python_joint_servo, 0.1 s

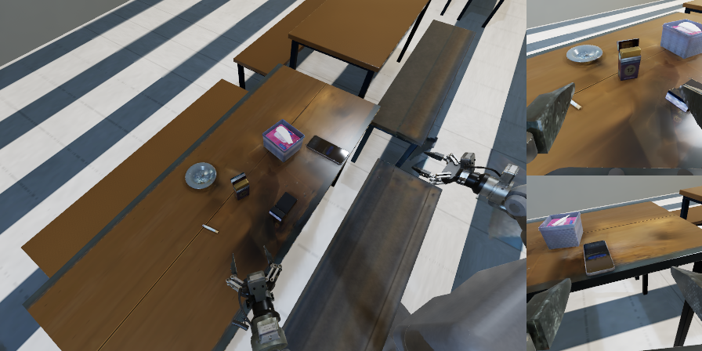R joints -98 65 73 135 39 -35 -25, 415 -325 490, 92 26 -28, 27 -96 -1, 88. L joints 96 -60 -71 -134 -40 33 23, 425 337 498, 93 -25 -26, -26 -97 -1, 88. Camera 232 401 1225, 46 -26 -85, -49 -87 0
right.servo_j([-1.711, 1.132, 1.270, 2.362, 0.672, -0.609, -0.436])
right.gripper.move(0.088)
left.servo_j([1.674, -1.040, -1.233, -2.346, -0.702, 0.575, 0.394])
left.gripper.move(0.088)

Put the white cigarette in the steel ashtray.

left.servo_j([1.651, -0.994, -1.238, -2.323, -0.725, 0.612, 0.410])
left.gripper.move(0.049)
